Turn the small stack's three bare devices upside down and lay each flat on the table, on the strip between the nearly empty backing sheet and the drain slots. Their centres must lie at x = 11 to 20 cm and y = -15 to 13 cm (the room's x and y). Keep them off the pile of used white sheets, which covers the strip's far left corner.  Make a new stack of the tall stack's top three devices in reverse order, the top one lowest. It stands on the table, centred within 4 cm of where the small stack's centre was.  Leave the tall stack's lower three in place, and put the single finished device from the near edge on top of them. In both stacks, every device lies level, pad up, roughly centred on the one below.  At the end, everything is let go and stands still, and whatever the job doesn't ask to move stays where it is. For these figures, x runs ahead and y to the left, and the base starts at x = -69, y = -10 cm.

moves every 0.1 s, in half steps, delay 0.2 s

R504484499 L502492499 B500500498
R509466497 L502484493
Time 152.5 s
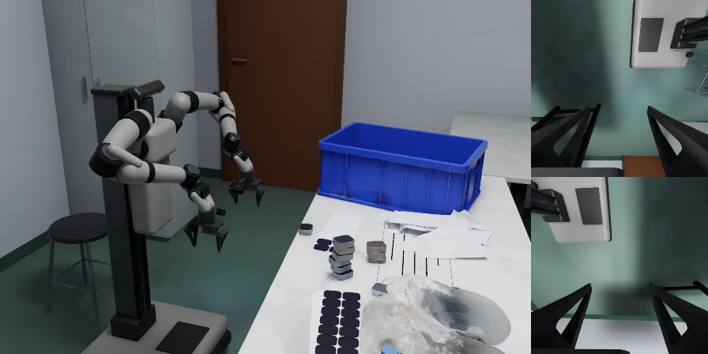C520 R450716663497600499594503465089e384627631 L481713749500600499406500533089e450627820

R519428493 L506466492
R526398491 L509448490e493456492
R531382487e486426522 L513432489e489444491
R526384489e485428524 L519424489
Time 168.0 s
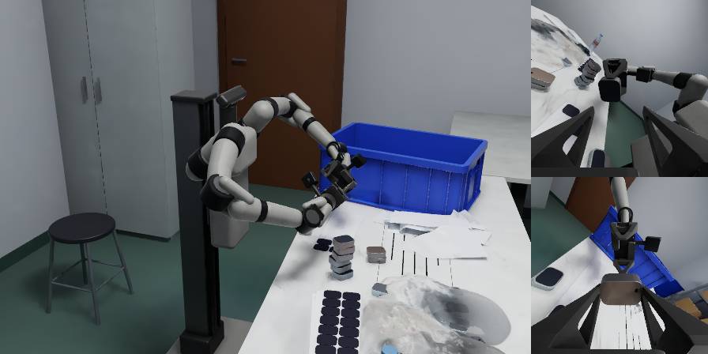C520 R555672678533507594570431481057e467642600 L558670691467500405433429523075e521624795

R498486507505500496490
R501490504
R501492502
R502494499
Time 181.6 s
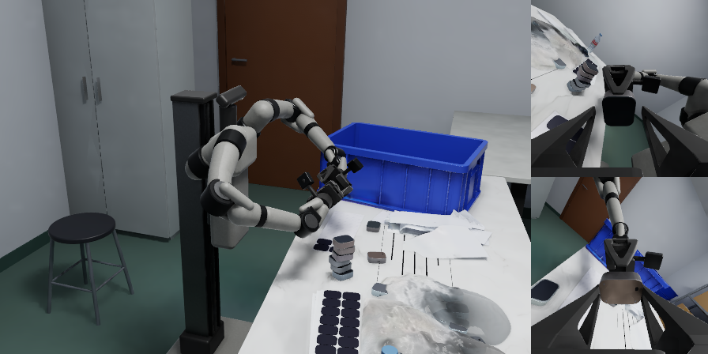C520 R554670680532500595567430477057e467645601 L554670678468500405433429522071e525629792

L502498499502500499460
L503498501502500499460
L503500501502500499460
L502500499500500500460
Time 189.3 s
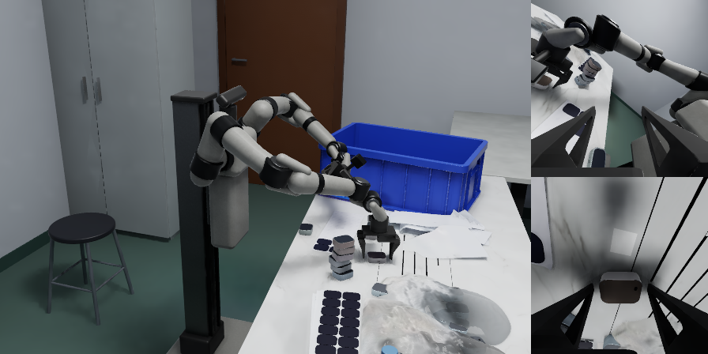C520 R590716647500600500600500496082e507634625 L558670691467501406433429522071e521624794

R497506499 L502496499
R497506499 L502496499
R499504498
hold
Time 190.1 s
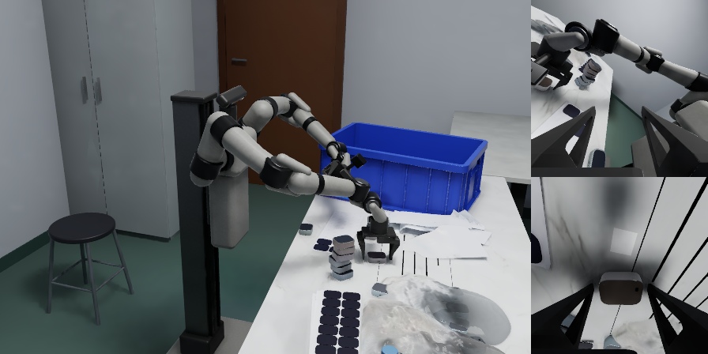C520 R590717646500600500600500496082e507634625 L559670691468500405433429522071e521624794

R500500500500500500460
R500500500500500500460
R501500502500500500460
R500500500500500500460
R500500500500500500460
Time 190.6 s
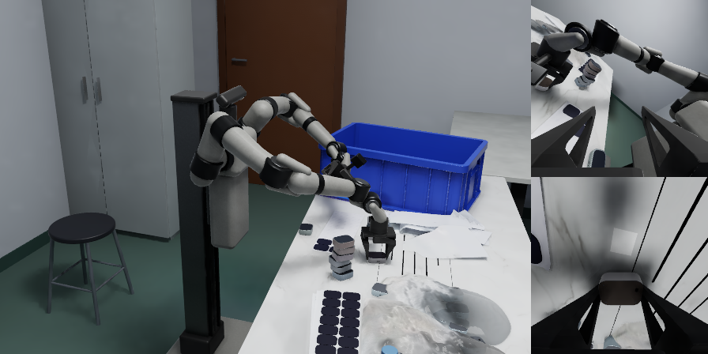C520 R590717646500600500600500496057e507634625 L559670691468500405433429522071e521624794

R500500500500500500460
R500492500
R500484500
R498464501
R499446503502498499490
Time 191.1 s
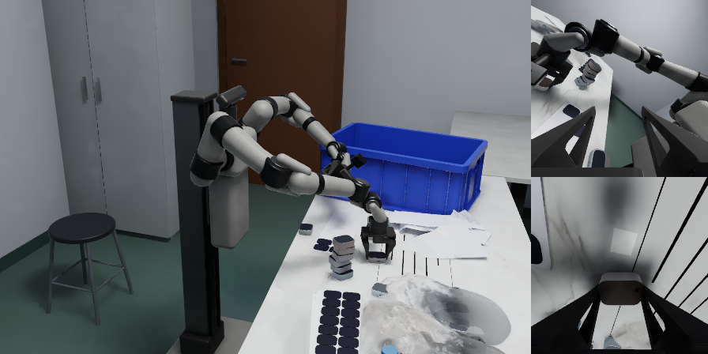C520 R590717647500600500600500496057e507633625 L559670691468500405433429522071e521624794

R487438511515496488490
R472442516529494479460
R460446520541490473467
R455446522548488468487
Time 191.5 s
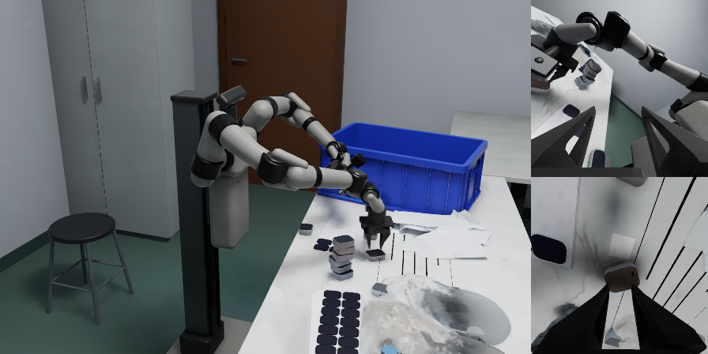C520 R587706653507599512600493501014e500630619 L559670691468500405433429522071e521624794

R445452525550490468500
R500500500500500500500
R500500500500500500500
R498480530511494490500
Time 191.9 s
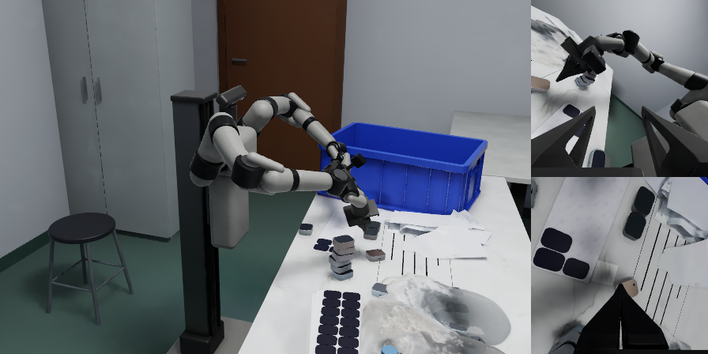C520 R581700655520592535598478502000e487629609 L558670691468500405433429523071e521624794

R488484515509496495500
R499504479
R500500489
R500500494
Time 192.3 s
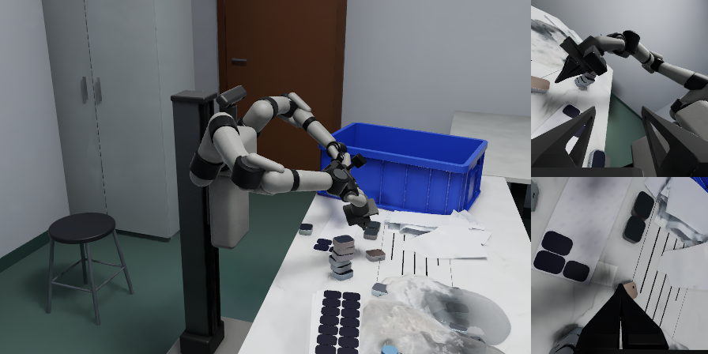C520 R580697660522589540597474504000e487629609 L559670691468500405433429523071e521624794

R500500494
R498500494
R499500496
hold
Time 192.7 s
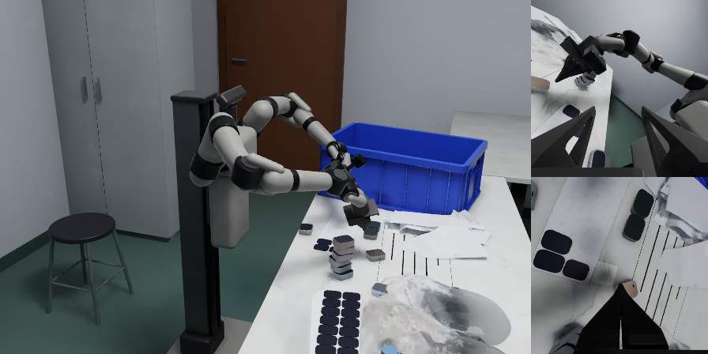C520 R580697659522589540597475504000e487629609 L559670691468500405433429523071e521624794

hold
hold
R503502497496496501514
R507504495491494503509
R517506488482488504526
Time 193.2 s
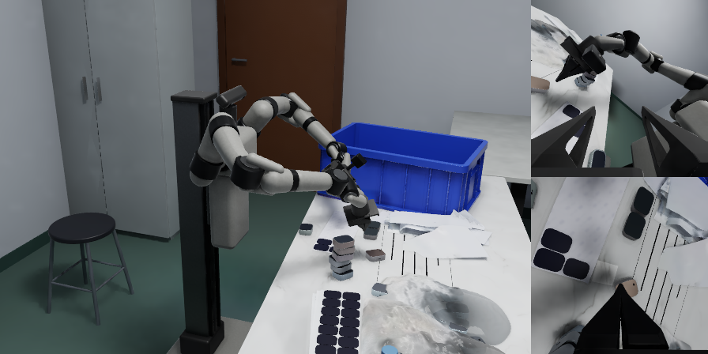C520 R580698658521590539597476504002e488629609 L559670691468500405433429523071e521624794

R522504497477482506518
R524502496474480509529
R522502497474480509520
R522506497475480509527
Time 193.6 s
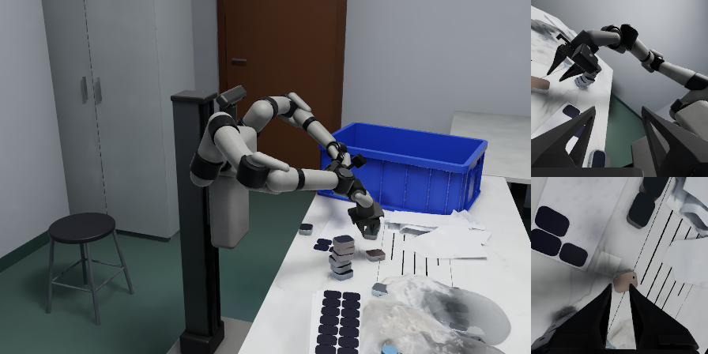C520 R584699654513596526597483515036e493629613 L559670691468500405433429523071e521624794

R520508495475482509518
R520508495475482509524
R520506497475482509516
R515504501483486506515
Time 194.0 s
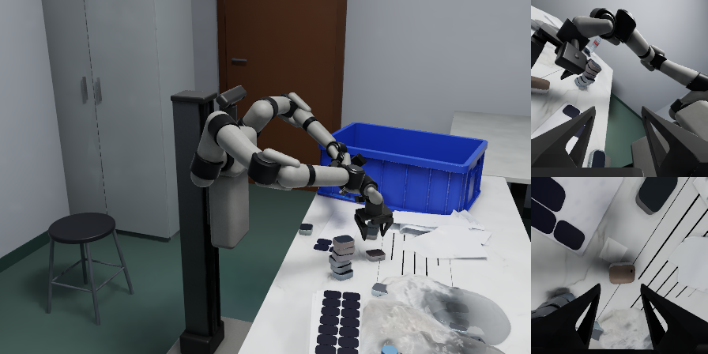C520 R587701651504599509595493529069e500628618 L559670691468500405433429523071e521624794

R510502505489490504508
R507500502492494503500
R503500503
R501498504
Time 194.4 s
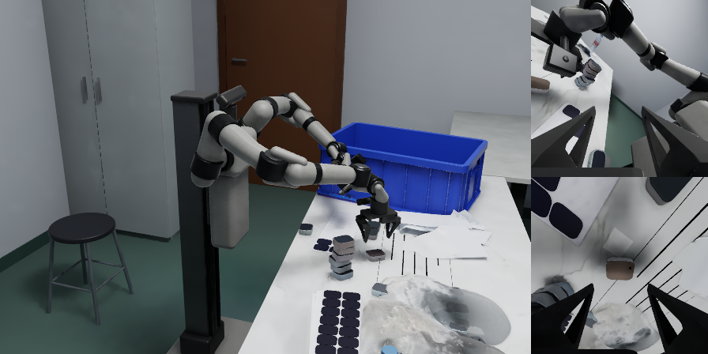C520 R590702650500600501594500535082e504628622 L559670691468500405433429523071e521624794

hold
hold
hold
hold
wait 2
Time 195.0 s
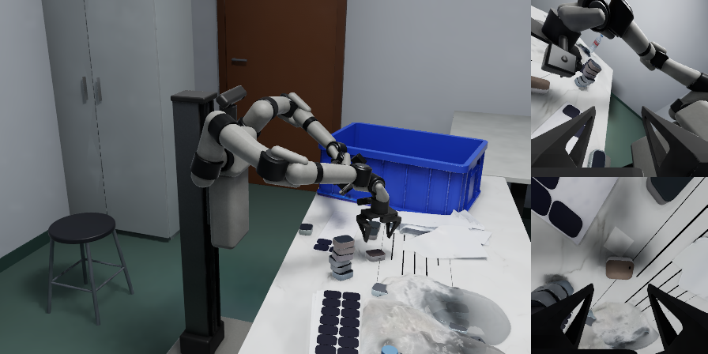C520 R590702650500600500593500536082e505629623 L559670691468500405433429523071e521624794

hold
R500510500500502500500
R500522500500506500500
R498544501502510499500
R496562501502512499500
R494568500501508502500
R496560501503506501500
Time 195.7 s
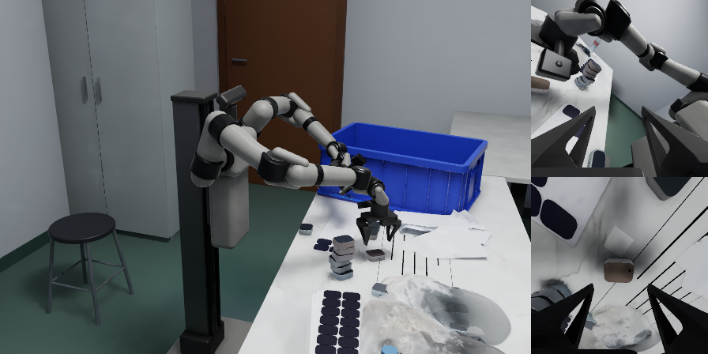C520 R589710650500600499595500531082e506631623 L559670691468500405433429523071e521624794

R501538504
R501524502
R501512502
R501506502
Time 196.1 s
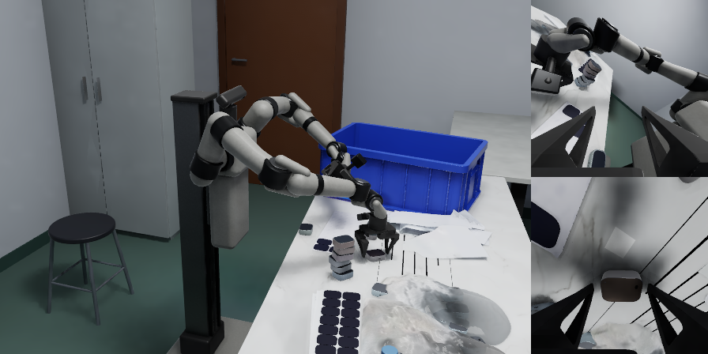C520 R589716650499600500596501529082e507635624 L559670691468500405433429523071e521624794

R500504500
R500504500
R500504500
hold
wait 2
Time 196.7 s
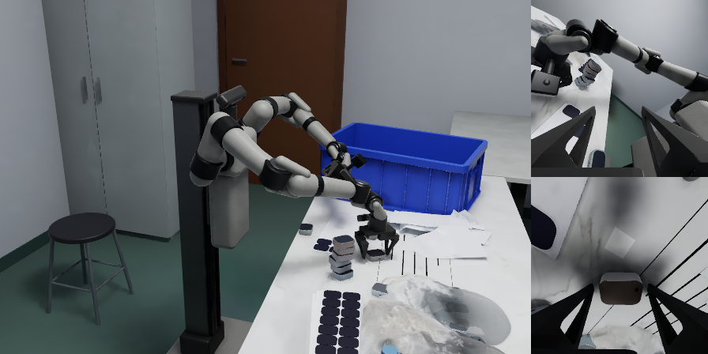C520 R589717650500600500596500529082e507636624 L559670691468500405433429523071e521624794

hold
R500500500499500498460
R500500500500500500460
R498500501498498501460
R501500502500498500460
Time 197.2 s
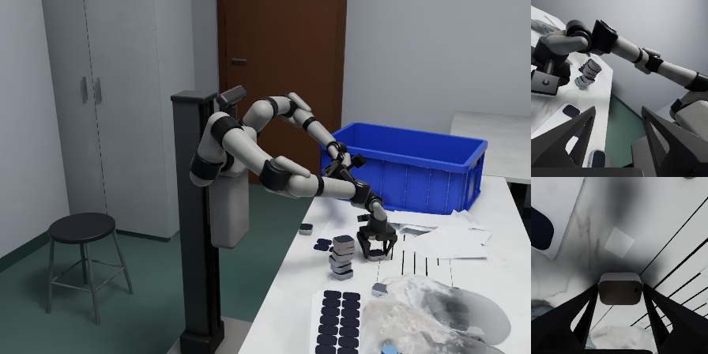C520 R589717650500600500596500528057e507636624 L559670691468500405433429523071e521624794

R500500500500500500460
R500500500500500500460
R500490500
R500480500
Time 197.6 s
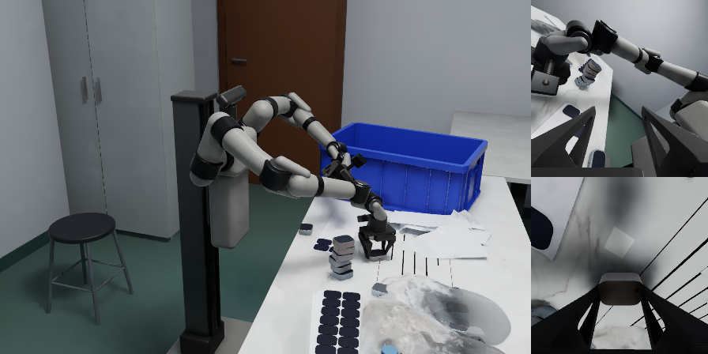C520 R589717650500600500596500529057e506635624 L559670691468500405433429523071e521624794

R498458505504498499490
R496440506507498495490
R481434511525500487490
R467432522542498481490
R453438523553498475490
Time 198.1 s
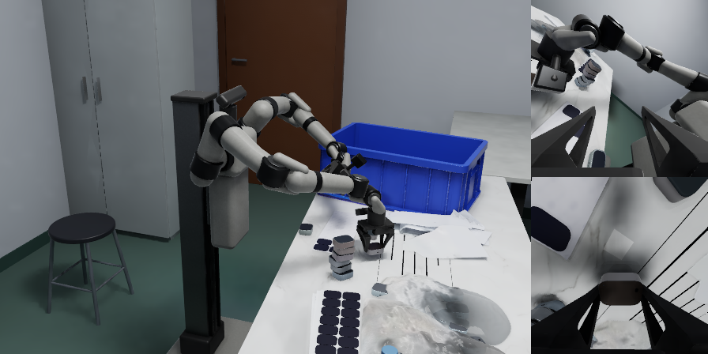C520 R587708655503600509595494531057e501632619 L559670691468500405433429523071e521624794

R447442525560498473490
R440448529564498476490
R444446528562498476490
R445442532561498475490
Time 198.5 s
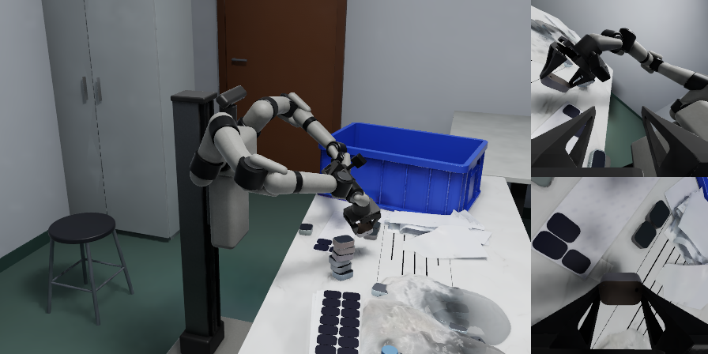C520 R577695663520585550590464525057e486630608 L559670691468500405433429522071e521624794

R447440535563498474490
R445442536563496474490
R444444534563496474490
R445442536564496476490
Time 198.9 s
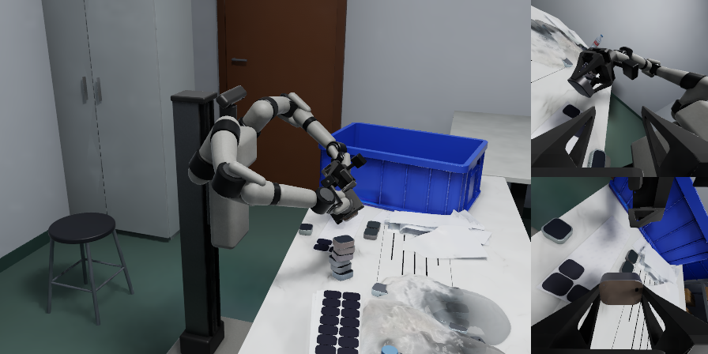C520 R566683671530549582580440507057e473634602 L559670691468500405433429522071e521624794

R447442535564496476490
R461456528547498482490
R474472517530498488490
R489482506514500493490
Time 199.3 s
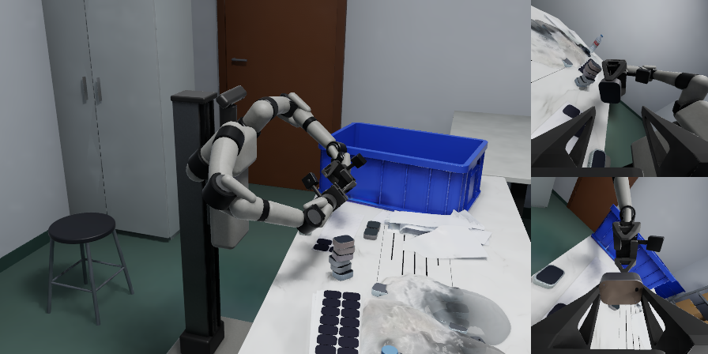C520 R554672679532505595569430480057e468641601 L559670691468500405433429522071e521624794

R497488503
R501494502
R502496499
R502496499
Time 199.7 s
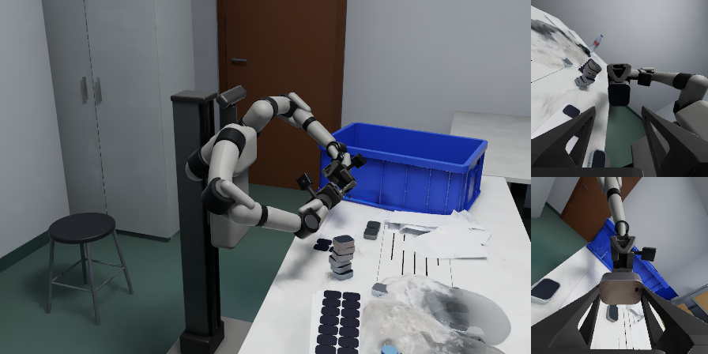C520 R553671679532500595567430477057e468643601 L559670691468500405433429522071e521624794

R502496499
R502496499
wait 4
L496500489
L491500480
L482500460
L476500443
L476498443
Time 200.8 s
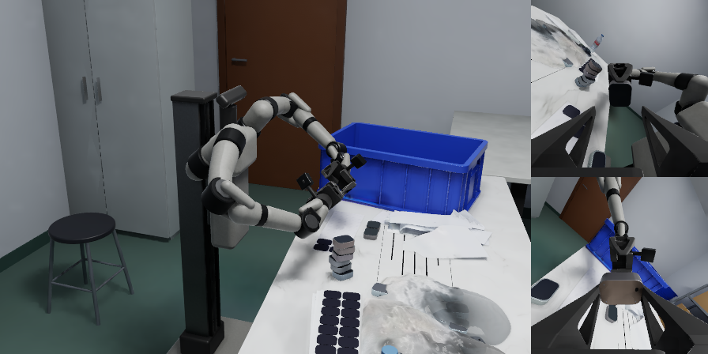C520 R554670679532500595567429477057e468643601 L557670688468501405433429521071e522625793

L480498450
L489500468
L493498481
L500500494
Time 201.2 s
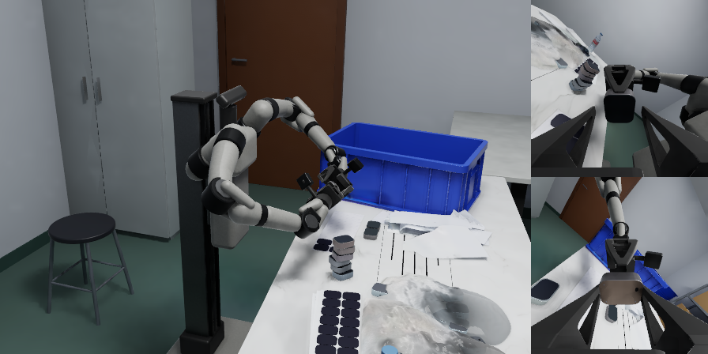C520 R554670679532500595567429477057e468643601 L553670678467501405433429522071e525627792

hold
L499500498500500500460
L500500500500500500460
L500500500500500500460
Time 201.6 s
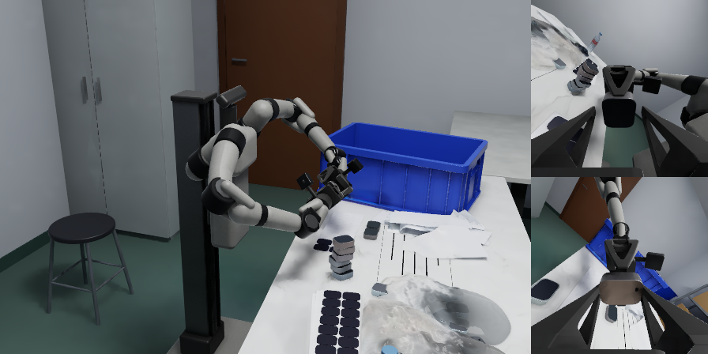C520 R554670679532500595567429477057e468643601 L553670678468501405433429522057e526628791

L500500500500500500460
L500500500500500500460
L500500500500500500460
R500500500500500500527
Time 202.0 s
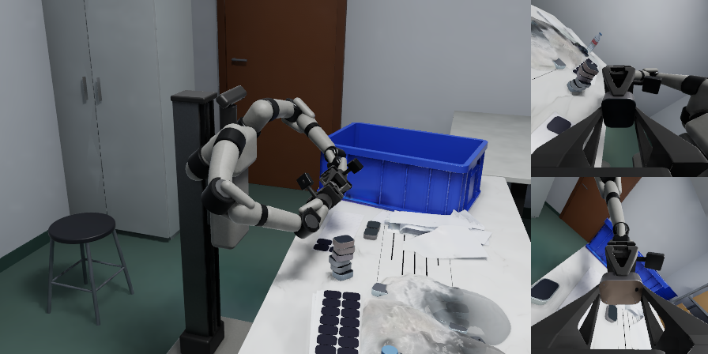C520 R554670679533500595567429477057e468643601 L553670678468501405433429522046e526628791

R500500500500500500527
R500500500500500500523
R500500500500500500505
hold
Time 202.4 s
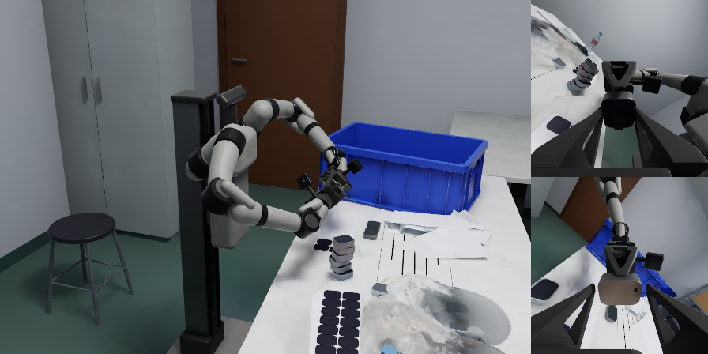C520 R554670679533500595567429477082e468643601 L553670678468501405433429522046e526628791

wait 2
R497502491 L505500509
R493502481 L508500518502500499490
R494502460487500505500 L518514521513508489490
R497506444476502510500 L529528524524512479490
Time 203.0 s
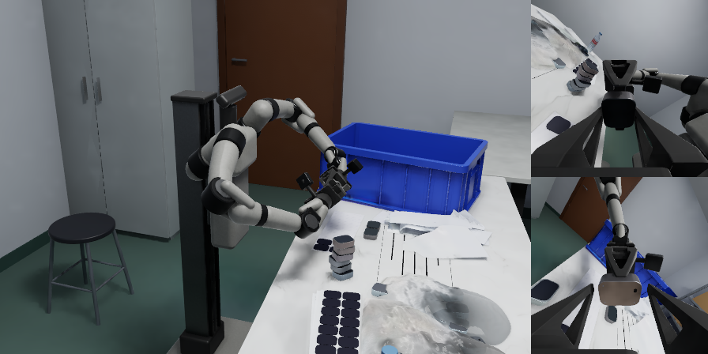C520 R553669679532499595566429477082e467641600 L553670678467501405433429523046e526628791

R504506433462504513500 L541538507535520467490
R509506433455504518500 L537544489541526460490
R511506433453504518500 L540546480544528457490
R511504433453504516500 L540546482544526457490
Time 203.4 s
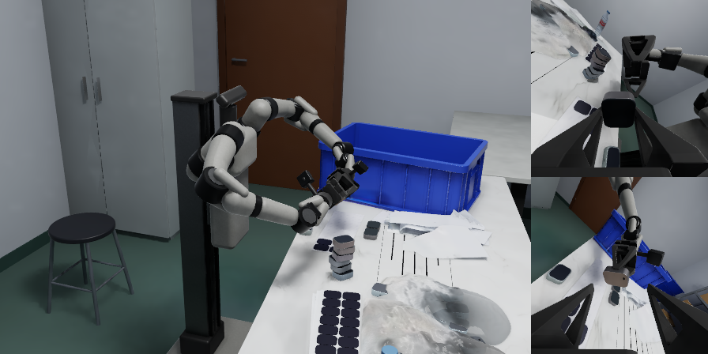C520 R553670668531523592573432493082e463632600 L561680681460530413422439514046e530627787

R509504435453504518500 L545546482544526457490
R509500435453504518500 L545546482546526456490
R509500433453504518500 L541546484547528458490
R511498433455504516500 L536548483548528460490
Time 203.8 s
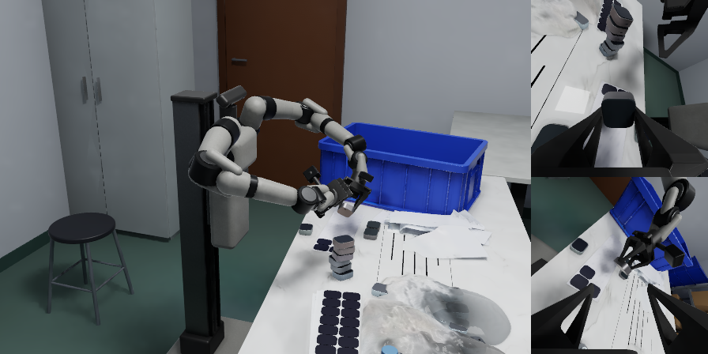C520 R555671656527556579581443513082e460622602 L571691679463568437409461512046e538627775

R510500431453502516500 L539552484548526460490
R509502433453502516500 L538548482545526459490
R511504439455502516500 L538546482545526459490
R509506440455502516500 L542546486547526458490
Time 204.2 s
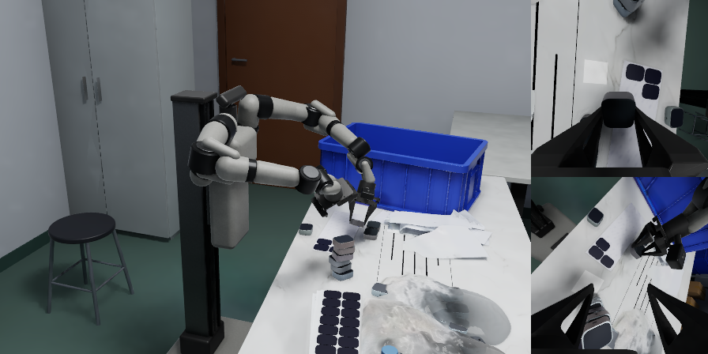C520 R556672642520581555588460527082e460616603 L579702677478593471404484521046e544626758

R510510437455502518500 L533544486536520469490
R510508437455502518500 L523542488526514478490
R509508440455502518500 L512536498515506488490
R508508442455502518500 L504530505506500498490
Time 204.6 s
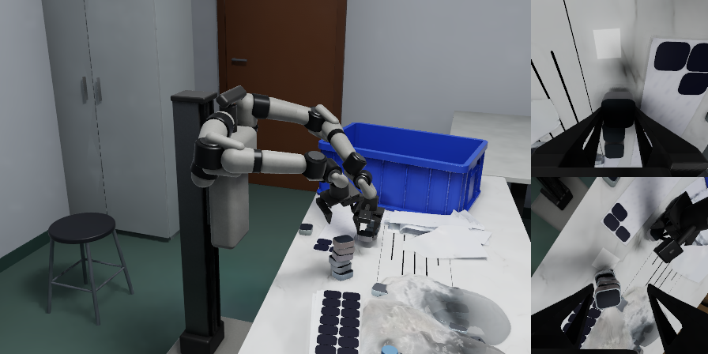C520 R557675629509596525592482536082e464613605 L586712673498600497406499534046e547626743

R508506457466500512500 L505518507
R503508473480500509500 L506512506
R499506485489502506500 L508504506
R499502492 L509504507
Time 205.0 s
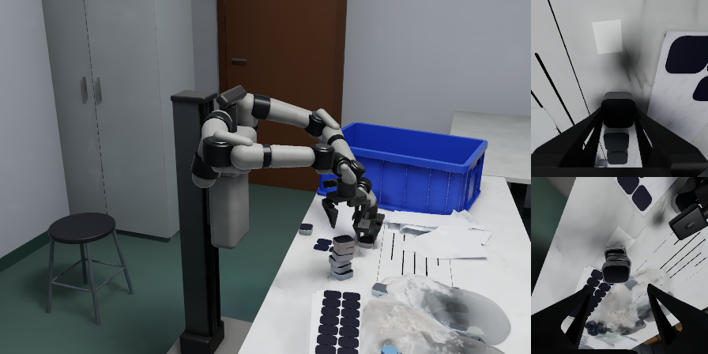C520 R559675620502600502592498538082e468613606 L586716673498600500406499534046e547628740

L507504508
L506504506
R499502496 L506504506
R499502496 L504504505
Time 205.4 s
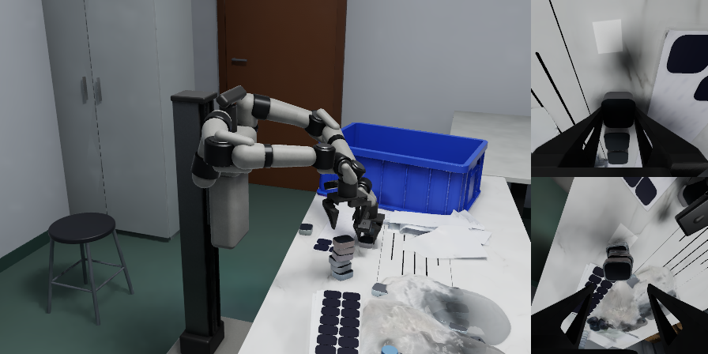C520 R559675619501600500593499538082e469613606 L586716673499600500406499534046e547628740

R499502496 L501504504
L501504502
hold
L501504502
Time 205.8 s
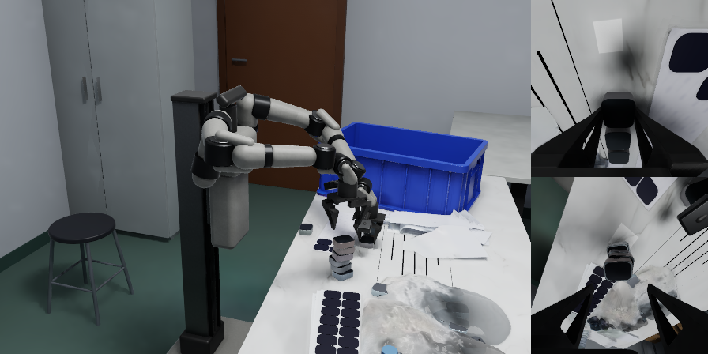C520 R559675619500600500593500537082e469613606 L587716674500600500406500533046e547628740

L501504504
L499504504
L499504503
hold
L498504501500500500527
L499502503500500500527
L499502503500500500524
L502494499501500497506
L502494499
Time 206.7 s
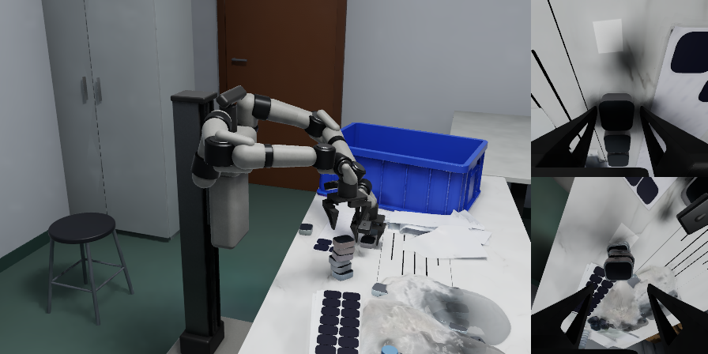C520 R559675619500600500593500537082e469613606 L586717674499600500406499533071e547629740

hold
L502496499
R500508500 L502482499
R498516501500498500500 L500470500
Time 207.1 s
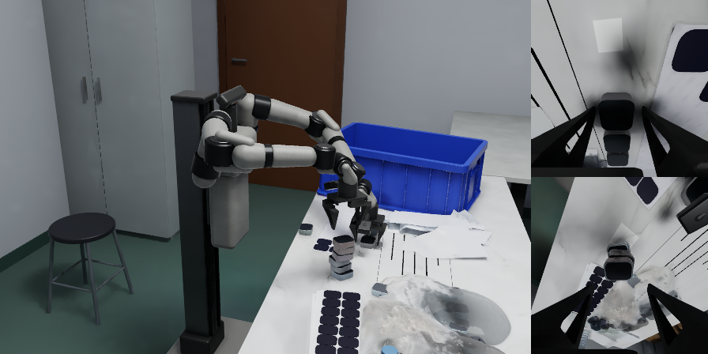C520 R559675619500600500593500537082e469613606 L586717674499600500406499533071e547628740

R496534501502496499500 L506446511501496502500
R497548503 L514432529501492504500
R492558503503496501500 L536434562499482503500
R495554504 L550442584498474501500
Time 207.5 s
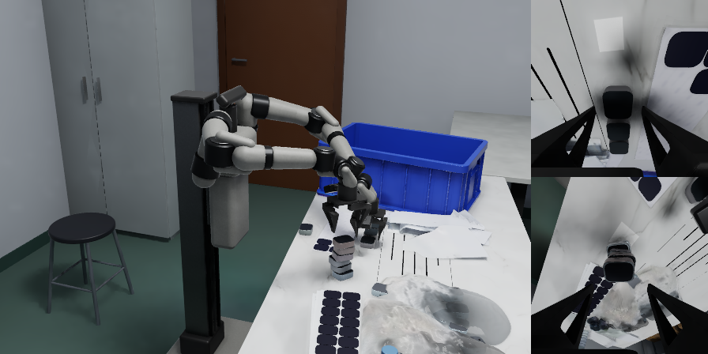C520 R558680618501600499593500538082e469614606 L588709676500600501405500532071e546624743

R499538504 L556452606499470503500
R500528506 L556454606499470503500
R502516506e506498504 L559452602499472503500
R500510506e506494504 L556452599499472503500
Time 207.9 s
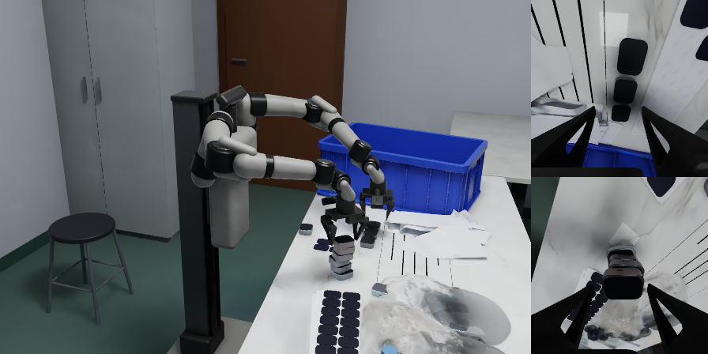C520 R558688618500600499592500539082e470616605 L599699695501600501401501514071e543617752

R504498505 L541462570497480503500
R506492506 L528472545496486501500
R504494505502498499460 L510486518496494501500
R504494505502498499460 L497494499
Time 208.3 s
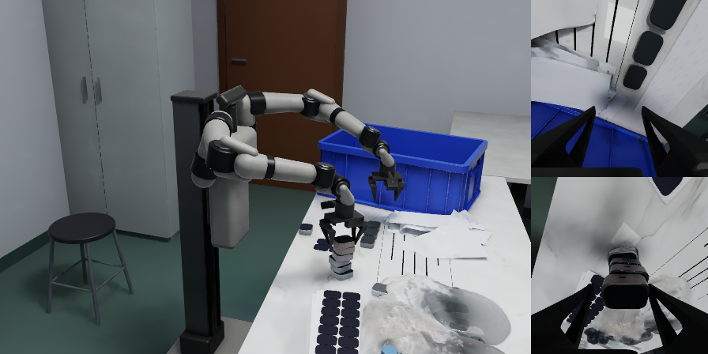C520 R557691618499600499592502539082e470616606 L609692713501600501400501497071e541614758

R503496503502500499460 L497496492
R501496502502500499460 L497496492
R501496502499500498460 L497496492
R502498499499500498460 L497496492
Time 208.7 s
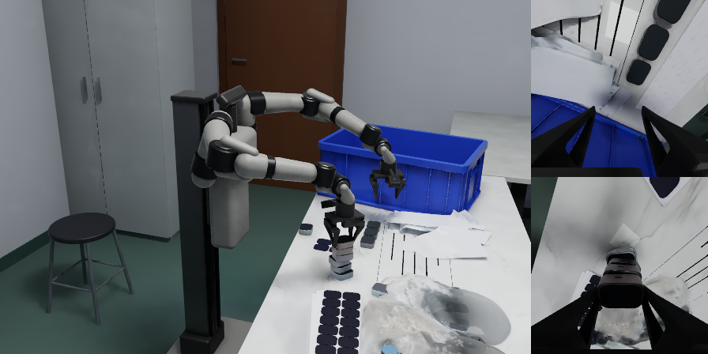C520 R557690619499600500592501539057e471616606 L609692713501600501400501497071e541614759

R502498499 L498498494
hold
hold
hold
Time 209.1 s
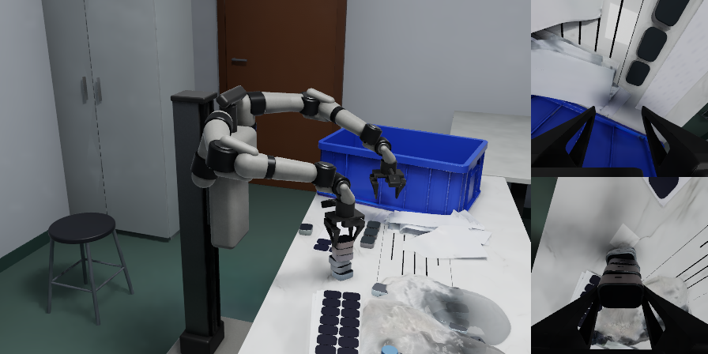C520 R557690619499600500592501539057e471616606 L609691712501600500400501498071e541614759

hold
R501492502
R500486500
R506476504
R510470511
R533478533
R556488557
